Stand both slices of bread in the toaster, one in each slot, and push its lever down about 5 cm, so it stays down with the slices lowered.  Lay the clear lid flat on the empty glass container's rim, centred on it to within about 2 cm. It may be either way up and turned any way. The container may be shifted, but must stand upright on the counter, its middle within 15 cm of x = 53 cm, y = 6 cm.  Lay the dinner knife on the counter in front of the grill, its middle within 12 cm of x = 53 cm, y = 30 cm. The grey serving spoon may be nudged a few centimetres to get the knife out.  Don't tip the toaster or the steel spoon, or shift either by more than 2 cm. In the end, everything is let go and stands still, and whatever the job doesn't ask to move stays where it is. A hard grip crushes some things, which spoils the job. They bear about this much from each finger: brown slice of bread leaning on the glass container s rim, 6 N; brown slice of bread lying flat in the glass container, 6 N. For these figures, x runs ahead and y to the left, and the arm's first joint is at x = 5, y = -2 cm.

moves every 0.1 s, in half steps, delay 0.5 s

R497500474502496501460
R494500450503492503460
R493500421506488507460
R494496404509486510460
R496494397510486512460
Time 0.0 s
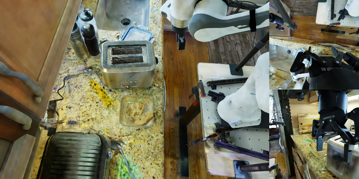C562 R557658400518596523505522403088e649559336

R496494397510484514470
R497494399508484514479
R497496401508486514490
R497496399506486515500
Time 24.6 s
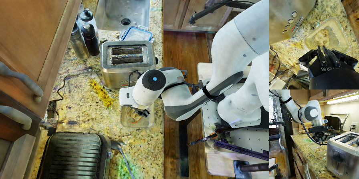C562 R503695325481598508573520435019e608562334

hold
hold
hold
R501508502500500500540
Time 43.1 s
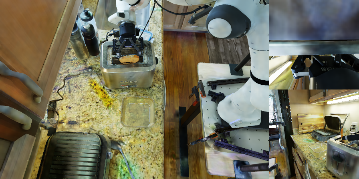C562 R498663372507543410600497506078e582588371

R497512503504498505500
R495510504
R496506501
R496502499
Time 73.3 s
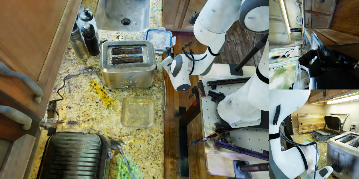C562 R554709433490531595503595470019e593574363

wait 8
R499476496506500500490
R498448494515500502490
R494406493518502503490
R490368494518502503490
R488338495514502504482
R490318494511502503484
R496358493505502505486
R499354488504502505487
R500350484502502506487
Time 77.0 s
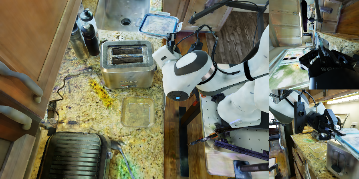C562 R542645397504522598501598478013e635559325

R462484432504514507490
R462486430502516508490
R459486418503516510490
R463486434503514510490
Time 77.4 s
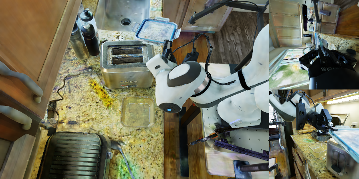C562 R538644386509522597501598478013e629559326

R462486432503516510490
R463488427503518510490
R460486418503518510490
R464488431502516508490
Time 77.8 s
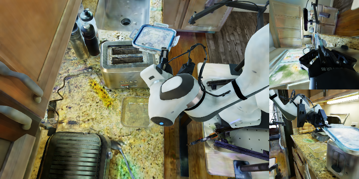C562 R534644374513521597502598478013e621560328

R464490429502516508490
R465490425502518508490
R462488415503520510490
R466488431503518510490
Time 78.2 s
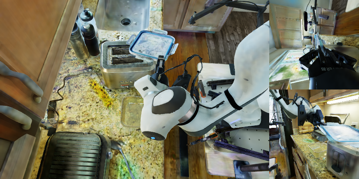C562 R531643364516521597501598479013e613561328

R465490427503518510490
R465490425502518508490
R461488413502520508490
R466490431503518510490
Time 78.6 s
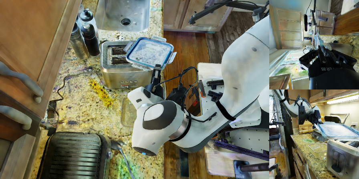C562 R527643351520521596500598479013e602565328

R465492427503518510490
R465492425503520510490
R464492415503522510490
R469492434503520510490
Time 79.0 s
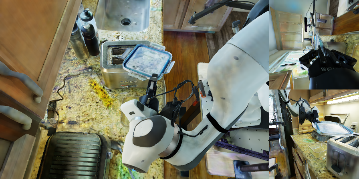C562 R523643340523521595500598479013e593570327

R469504432505520509490
R469516432505520509490
R470518436505520509490
R472536437505518509490
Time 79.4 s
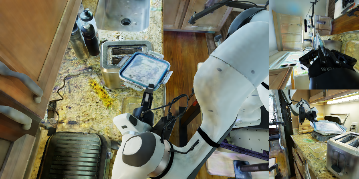C562 R520643329526521594499598478013e584576323

R475550440507518509490
R478550452507518509490
R484562463507516509490
R486570471507514510490
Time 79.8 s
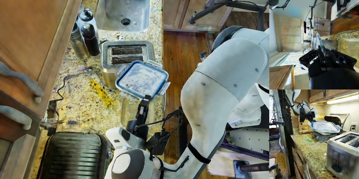C562 R516646319530522593498597478013e577584318

R488568478507514510490
R486570481505512511490
R485566483505510511490
R484558486504510513490
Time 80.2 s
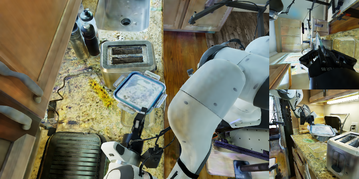C562 R514656311532522592498597478013e571594312

R483538490504508513490
R483528490502508514490
R483522492502508514490
R483520492502508514490
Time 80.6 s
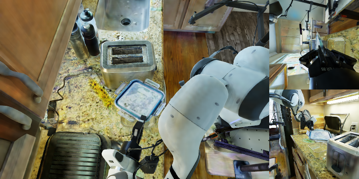C562 R514668308534520592499598479013e567602309

R484520494504506513490
R484518496504506513490
R484516496504506513490
R484514496504506513490
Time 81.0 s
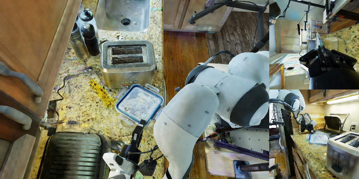C562 R514674306535520592499598479013e565607307

R483512499504506513490
R483510499504506513490
R484504500504506515490
R484500500504506515490
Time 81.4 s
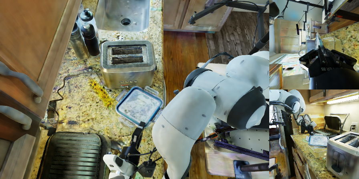C562 R514678305535520592499598479013e565609306

R485496500504506513490
R485494500504506513490
R485492500504506513490
R486492502504506513490
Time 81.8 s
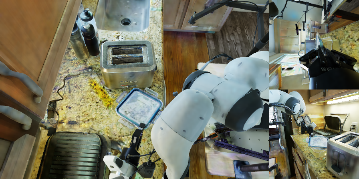C562 R513681305535520592499598479013e564611305

R488494501503504512490
R492496500502504508490
R496500499
hold
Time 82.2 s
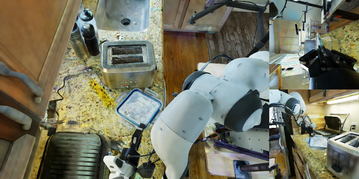C562 R513681305535520591498598479013e564612305

hold
hold
hold
hold
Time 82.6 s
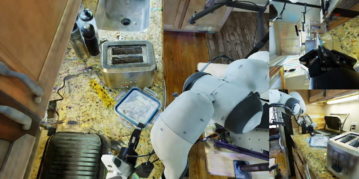C562 R512680305536521591493598481013e564612304

hold
hold
hold
hold
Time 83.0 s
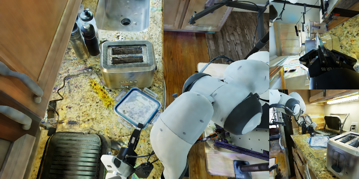C562 R511681305536521591492598481013e564613304

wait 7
R502510501
R504522501
R504524501
R505530503
R504532501
R504534501
R502534501
R500530500
R500530500
R500530500
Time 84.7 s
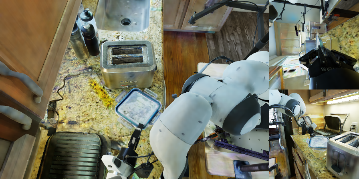C562 R512682305537520591493598481013e564614304

R498530501
R498526501
R498522501
R498518499
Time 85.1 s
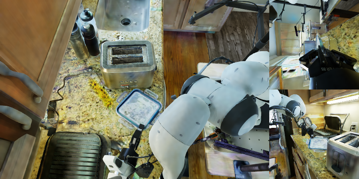C562 R513685305537519591494598482013e563615304

R498516499
R498516499
R498512499
R498512499
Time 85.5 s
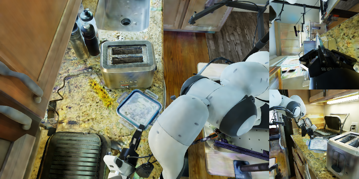C562 R513687305537519591494598482013e563616303

R498512499
R498510499
R498508501
R498506501
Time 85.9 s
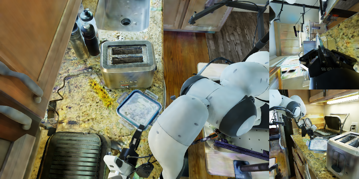C562 R513688305537519591493598482013e563616303

R498506501
R498506501496498501540
R498506501496500501540
R500502500498500501540
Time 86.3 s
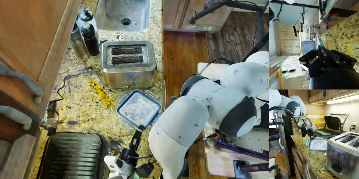C562 R513688305537519591493598482013e563616303

R505486505503502497540
R505484505504502499540
R505484505504502499534
R505484503504502499525
R507484502504500499516
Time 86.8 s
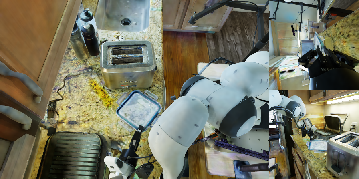C562 R512691304535522591492597479029e563616303

R504486501504500499506
R504490499
R502494499
hold
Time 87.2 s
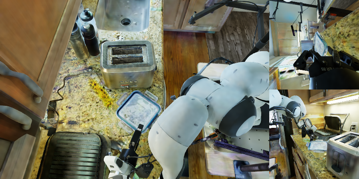C562 R512691305536522591492597479071e563616303

hold
hold
hold
hold
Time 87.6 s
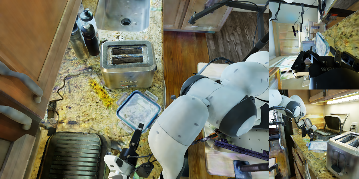C562 R513689305537521591492598481077e563616303

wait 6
R497498480
R493496460
R491474446492498500500
R488454441484498502500
R489424461471496502500
R494394485461494502500
R502386531453494503500
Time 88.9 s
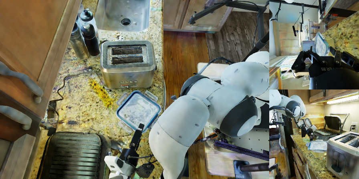C562 R513689304536521591492598481077e564615303

R509392570445490505500
R518406609444488507500
R529418635444484507500
R536426646446482509500
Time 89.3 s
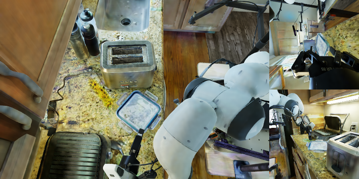C562 R512682297533526591491596475077e566611302

R543430648449482510500
R537444633455482508500
R529458619459484509500
R518472603463484510500
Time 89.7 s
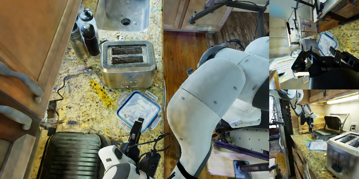C562 R511665303530550581488587451077e575589315

R504486596463486510500
R493494595465486508500
R485496595465486508500
R483498567473488507500
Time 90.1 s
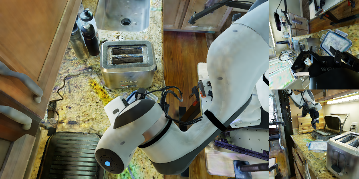C562 R514652326523572566488569429077e599567329

R479498566471488508500
R475498565469488509500
R472498578467488509500
R475496565473490507500
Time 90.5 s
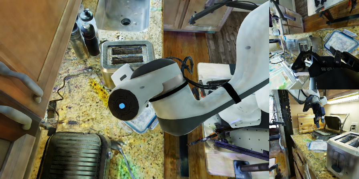C562 R515650339518581556489558419077e613561330

R473496568473490507500
R469496569472488510500
R466496578468486511500
R470494564474488509500
